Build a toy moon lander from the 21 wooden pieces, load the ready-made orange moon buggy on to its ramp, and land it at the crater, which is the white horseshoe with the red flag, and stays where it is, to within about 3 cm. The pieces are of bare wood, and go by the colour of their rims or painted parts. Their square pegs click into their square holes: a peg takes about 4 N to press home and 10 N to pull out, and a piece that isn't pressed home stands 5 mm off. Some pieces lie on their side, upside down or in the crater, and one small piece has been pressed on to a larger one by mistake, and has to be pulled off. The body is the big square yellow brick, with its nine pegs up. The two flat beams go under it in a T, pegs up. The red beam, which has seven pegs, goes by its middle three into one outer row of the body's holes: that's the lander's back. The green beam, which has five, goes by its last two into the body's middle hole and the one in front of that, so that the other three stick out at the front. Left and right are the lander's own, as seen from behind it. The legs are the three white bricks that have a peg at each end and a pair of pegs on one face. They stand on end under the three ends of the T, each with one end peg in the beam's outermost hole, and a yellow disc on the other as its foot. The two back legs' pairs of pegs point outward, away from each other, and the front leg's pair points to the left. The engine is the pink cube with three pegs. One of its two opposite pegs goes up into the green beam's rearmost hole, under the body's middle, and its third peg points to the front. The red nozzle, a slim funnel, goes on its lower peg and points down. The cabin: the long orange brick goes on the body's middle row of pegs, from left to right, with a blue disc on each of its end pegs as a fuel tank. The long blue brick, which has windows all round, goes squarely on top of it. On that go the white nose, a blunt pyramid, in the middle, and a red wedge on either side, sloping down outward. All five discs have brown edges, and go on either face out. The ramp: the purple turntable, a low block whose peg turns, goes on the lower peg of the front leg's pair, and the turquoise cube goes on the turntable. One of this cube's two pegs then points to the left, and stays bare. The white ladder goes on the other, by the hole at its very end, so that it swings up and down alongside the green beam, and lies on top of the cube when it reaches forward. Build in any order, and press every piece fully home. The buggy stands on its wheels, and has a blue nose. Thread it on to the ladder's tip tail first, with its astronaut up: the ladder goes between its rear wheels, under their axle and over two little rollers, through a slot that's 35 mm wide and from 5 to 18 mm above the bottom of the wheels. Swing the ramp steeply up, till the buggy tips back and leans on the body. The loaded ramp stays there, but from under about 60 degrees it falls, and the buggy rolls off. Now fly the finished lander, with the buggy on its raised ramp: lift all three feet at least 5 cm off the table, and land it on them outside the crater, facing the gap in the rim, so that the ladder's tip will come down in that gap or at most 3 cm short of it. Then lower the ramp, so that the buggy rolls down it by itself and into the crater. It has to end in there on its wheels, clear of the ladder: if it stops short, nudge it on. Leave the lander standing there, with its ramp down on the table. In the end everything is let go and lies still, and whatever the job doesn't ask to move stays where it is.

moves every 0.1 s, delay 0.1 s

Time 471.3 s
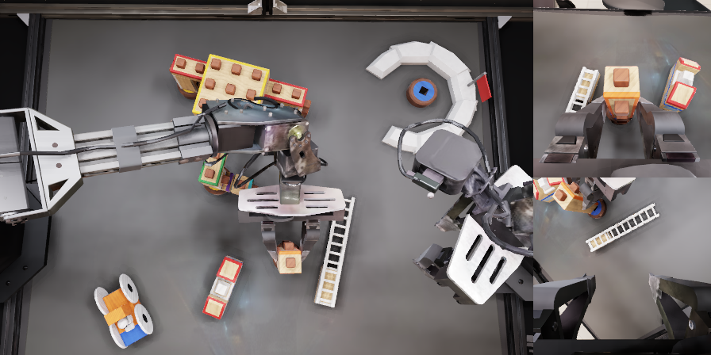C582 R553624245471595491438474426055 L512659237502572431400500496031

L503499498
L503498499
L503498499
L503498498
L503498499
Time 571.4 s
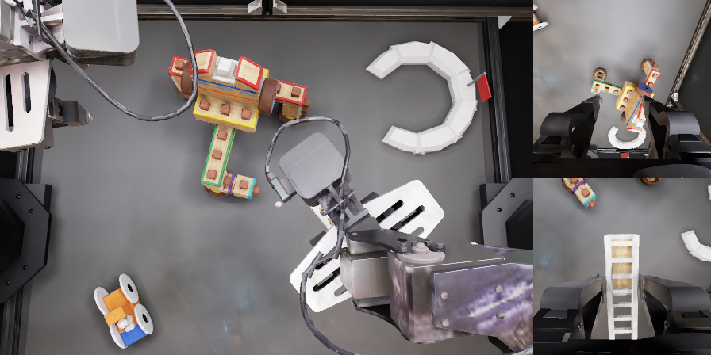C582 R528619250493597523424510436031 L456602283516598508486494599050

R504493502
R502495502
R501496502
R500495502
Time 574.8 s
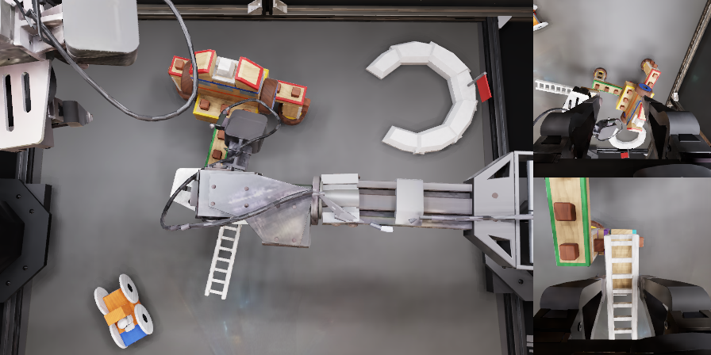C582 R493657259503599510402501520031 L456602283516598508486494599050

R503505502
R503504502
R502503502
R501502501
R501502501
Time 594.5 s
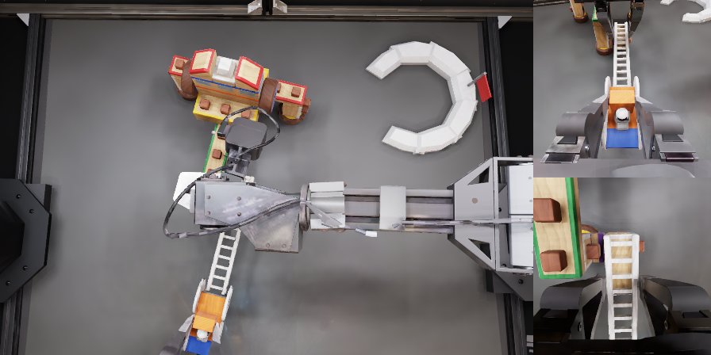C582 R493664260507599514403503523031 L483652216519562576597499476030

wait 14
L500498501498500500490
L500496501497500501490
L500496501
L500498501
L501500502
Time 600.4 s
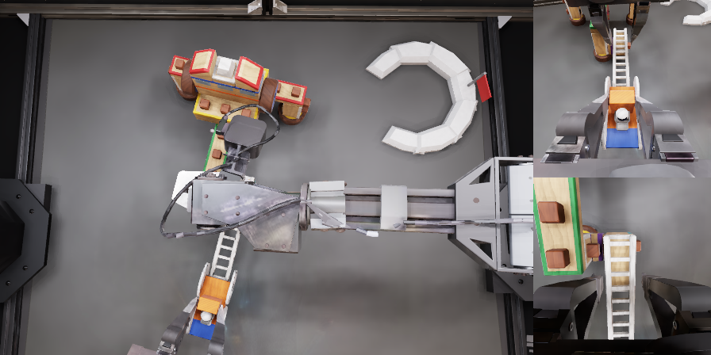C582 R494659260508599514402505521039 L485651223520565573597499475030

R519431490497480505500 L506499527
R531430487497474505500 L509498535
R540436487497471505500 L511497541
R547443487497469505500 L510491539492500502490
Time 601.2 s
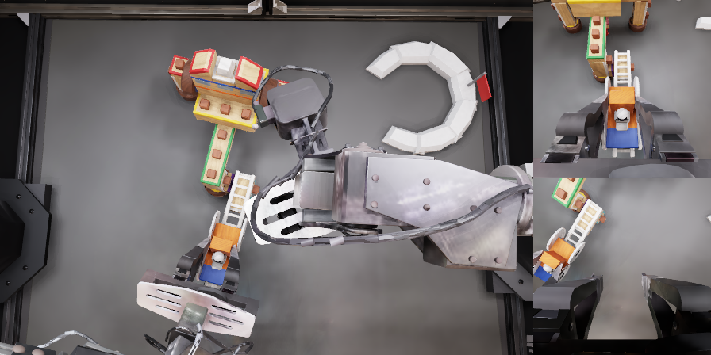C582 R522620256490599508412495453039 L489646246515581557597501475030

R562474488501466506500 L509485527478498503490
R562482488502467506500 L510488527478498503490
R561487488502467506500 L510489527477498504490
R552495489502471505500 L510491527477497504490
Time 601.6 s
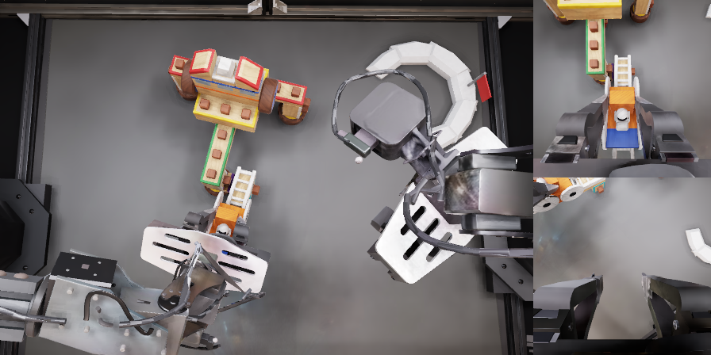C582 R544610254479598504440491420039 L491642255509593534597500474030

R542501491502476504500 L510493527477497504490
R529505493502483502500 L510498527477498505490
R521505494501487501500 L510503526477498505490
R510507495500492499500 L509506525477498506490
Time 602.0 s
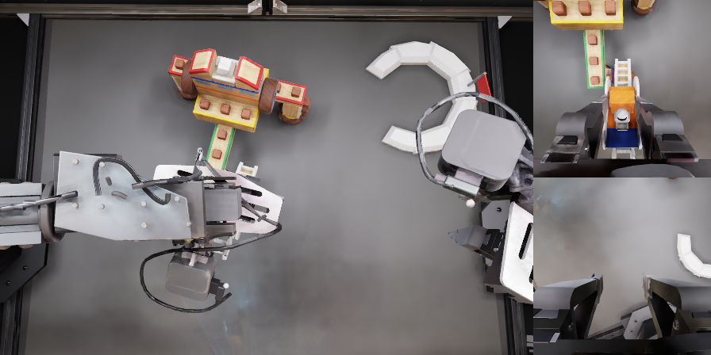C582 R557609253473596502461491408039 L494640265504600508597498476030

R503507496500496498500 L510506524477498506490
R499507496 L510508523476499506490
R498506496 L510509522476499506490
R497506496 L508510518479499506490
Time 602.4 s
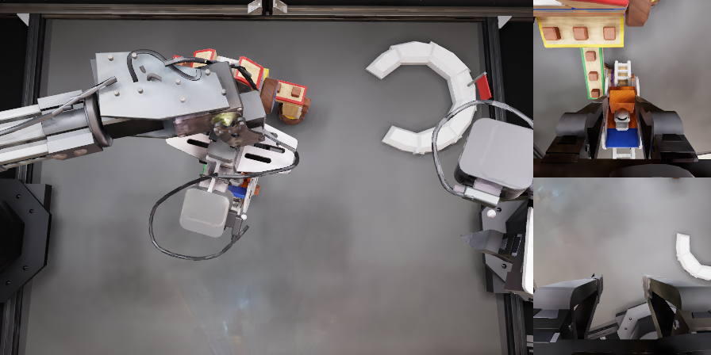C582 R559609252472596502464491407039 L496642275497598478597498478030

R497506497 L507510515482499505490
R498505497 L507508510486500503490
R499504498 L506507507488500502490
R499502499 L505504503492500501490
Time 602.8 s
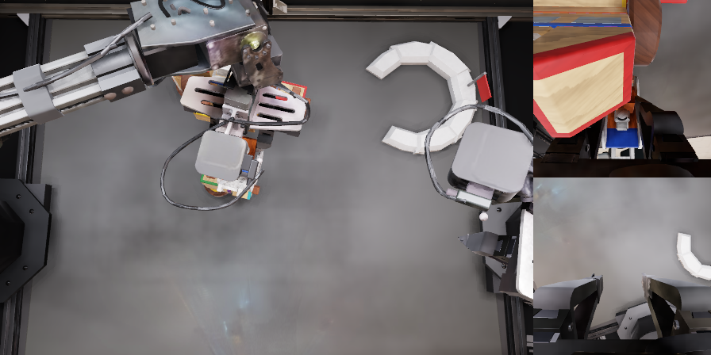C582 R558610252474597501464492407039 L497644279494593464598498478030

L504502500496500500490
L504502498
L503502498
L503502498
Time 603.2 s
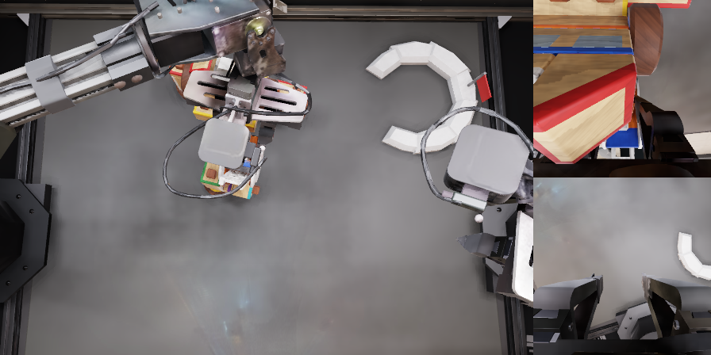C582 R558610251474597501464492407039 L497644279493593463598498479030

L504501498
L503501498
L503500498
L501500498
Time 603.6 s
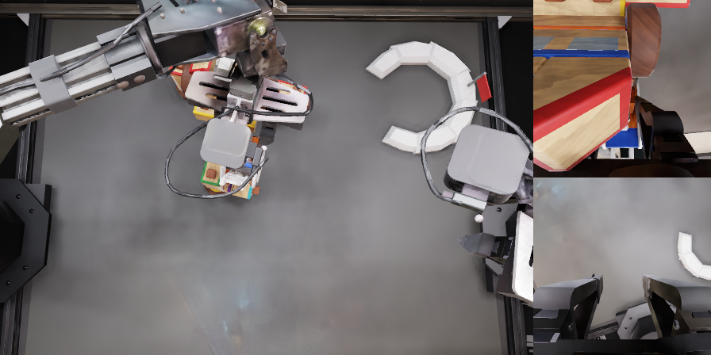C582 R558610251474597501464492407039 L498645279493592462598498479030

hold
hold
hold
L501500499500500500514
L501500500500500500509
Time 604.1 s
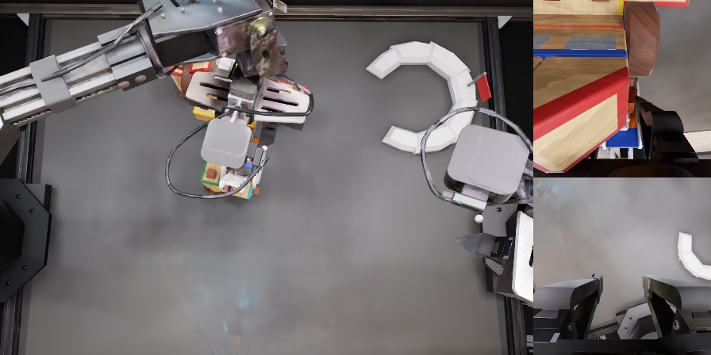C582 R558610251474597501464492407039 L498645279494592461598498479035

L501500499500500500508
L500501500
hold
hold
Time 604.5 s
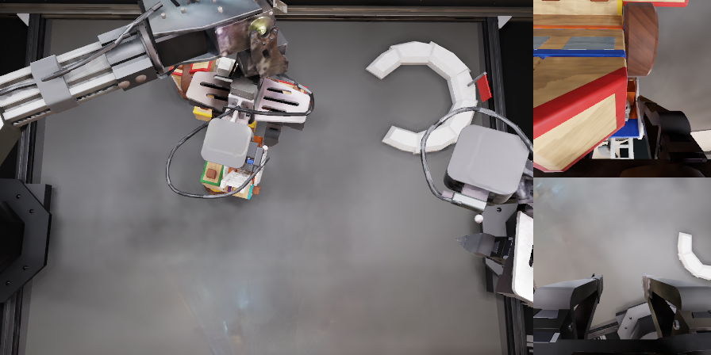C582 R558610251474597501464492407039 L498645279494592461598498479039

L501494503500500500507
L502487506500500500507
L502474512501497501500
L502465517502493503500
L500459521505483506500
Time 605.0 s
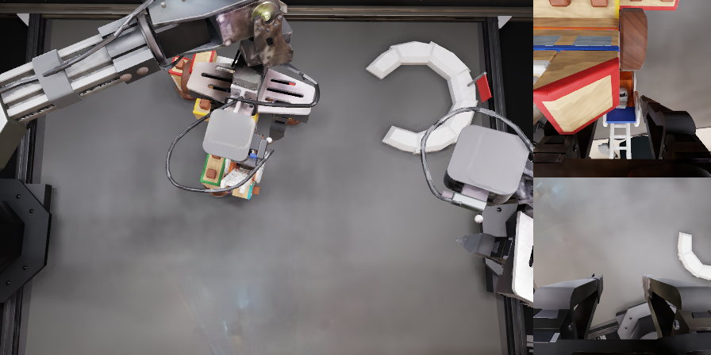C582 R558610251474597501464492407039 L499635282494593463599500484045

L498456523509474508500
L496460521511470508500
L495466518511469508500
L494473516510468507511
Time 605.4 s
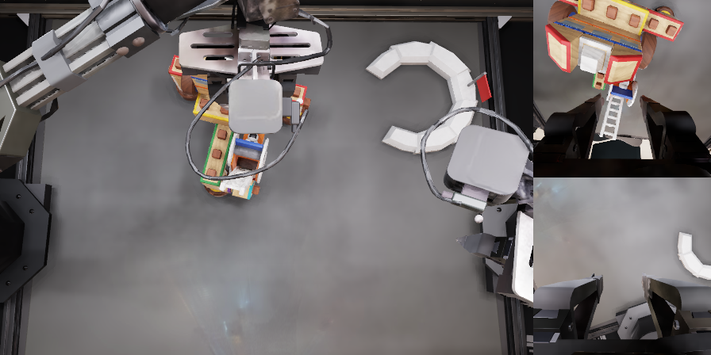C582 R558610251474597501464492407039 L498623289495596471598510517045

L493476514510468506511
L494481513510468504506
L494485513510467504500
L495488513510467503500
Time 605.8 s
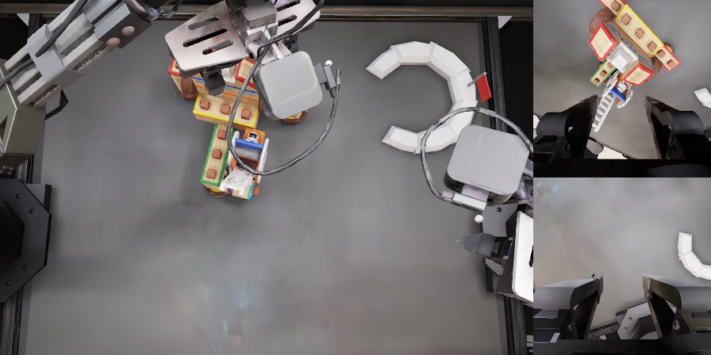C582 R558610251474597501464492407039 L496618293496598481582515556055

L494489512510467502500
L495491512511467500500
L493492512511467499500
L493495511510470498500
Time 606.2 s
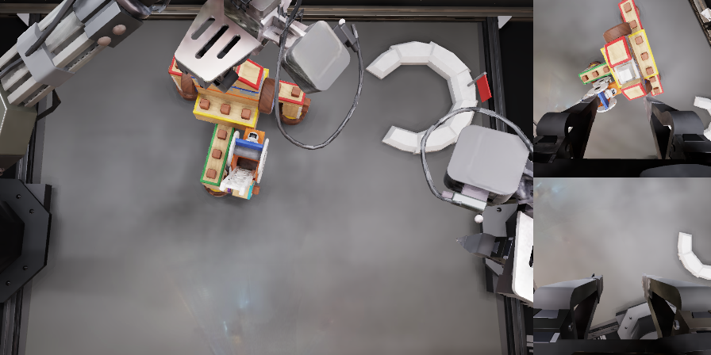C582 R558610251474597501464492407039 L494617298498600492547508588055

L494497509509474498500
L495503506507481498500
L495509505506486498500
L497511503504492499500
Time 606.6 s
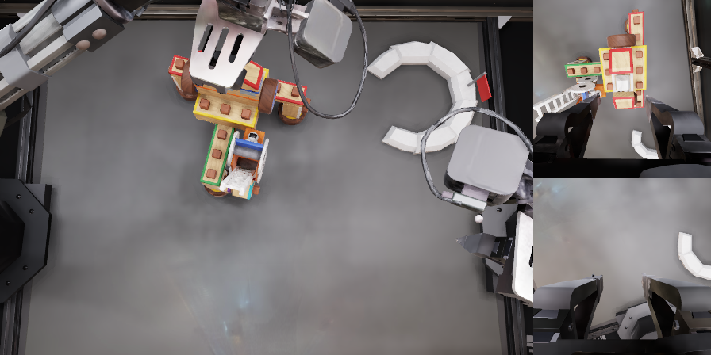C582 R558610251474597501464492407039 L493621300499600498526502597055

L498509501503497499500
L498503499
L498497498
L498493498
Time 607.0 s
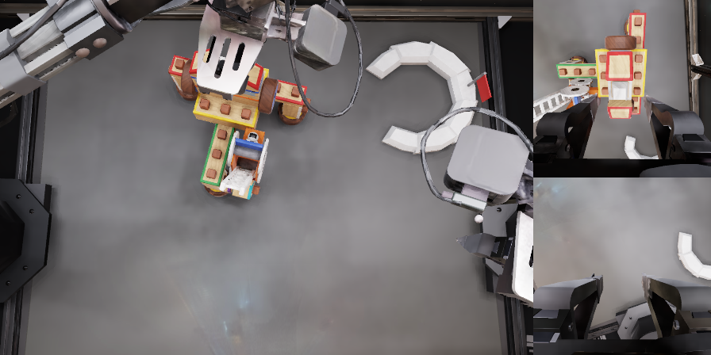C582 R558610251474597501464492407039 L493625301499600500523501597055

L499493498
L498492498
L499493498
L500495498
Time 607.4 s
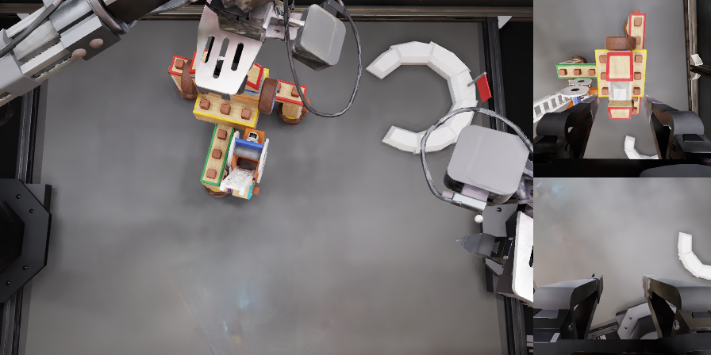C582 R558610251474597501464492407039 L492624301499600500523500597055

L500497498
hold
hold
hold
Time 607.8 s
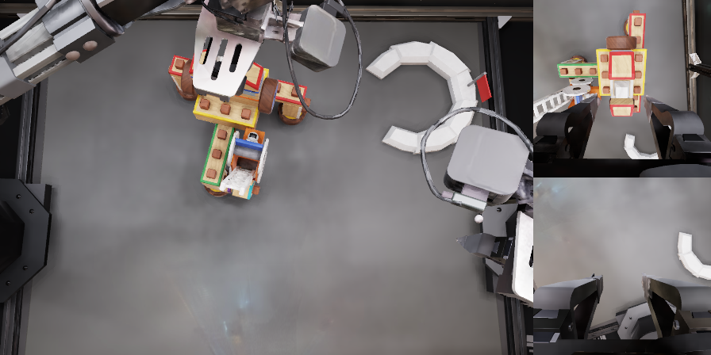C582 R558610251474597501464492407039 L492623300500600501523499597055

hold
L500507500
L499513500
L500518501
L500518501
L500515500
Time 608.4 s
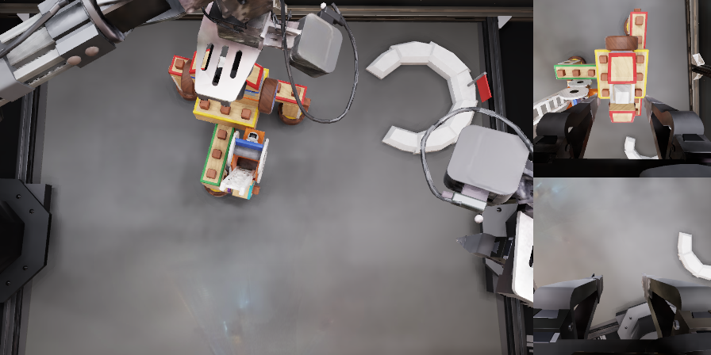C582 R558610251474597501464492407039 L492628300500600501523499597055

L500510501
L500508500
L500508501
L499509500
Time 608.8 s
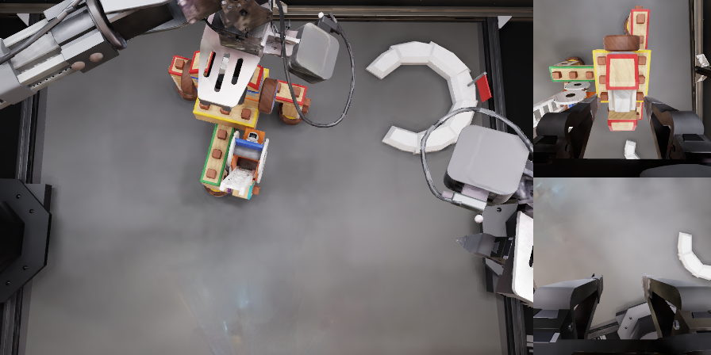C582 R558610251474597501464492407039 L492632300500600501523499597055

L499507501
L500507501
L500506501
L500504500
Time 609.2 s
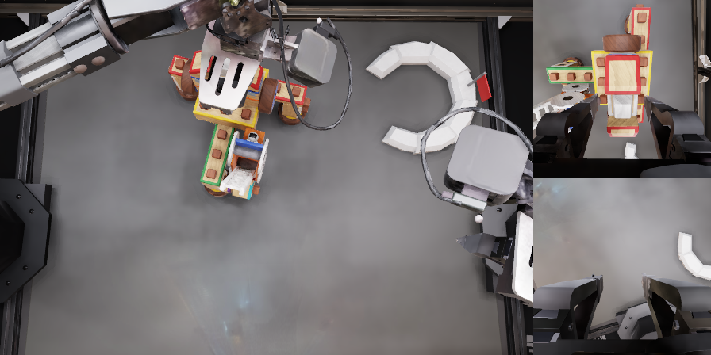C582 R558610251474597501464492407039 L492634300500600501523499597055

L500503500
hold
hold
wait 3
L499500500500500500460
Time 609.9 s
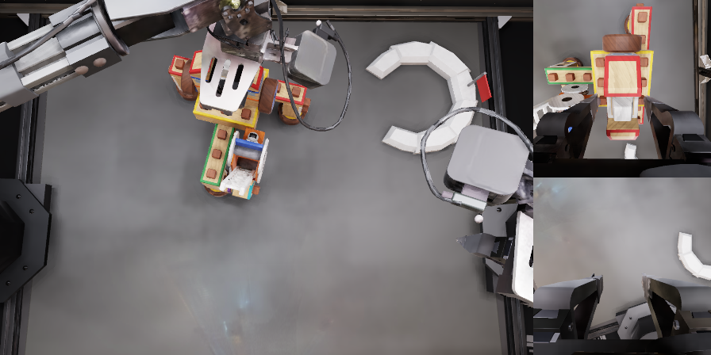C582 R558610251474597501464492407039 L492635300500600501523499597049

L500500501500500500460
L500500500500500500460
L500500501500500500469
L500500500500500500469
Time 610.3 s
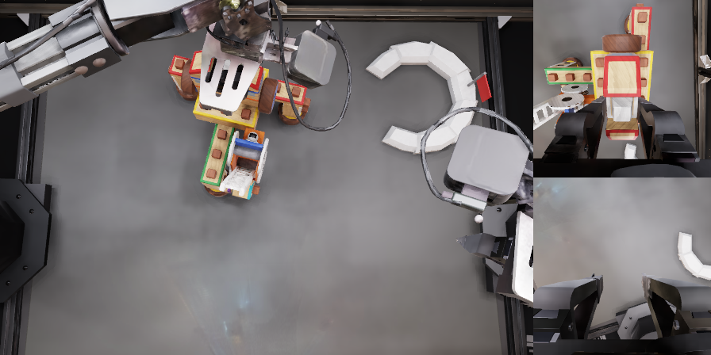C582 R558610251474597501464492407039 L492635300500600501523499597031

L500500500500500500469
L501496500
L501492501
L503483502
L505477503
L505468502500499498490
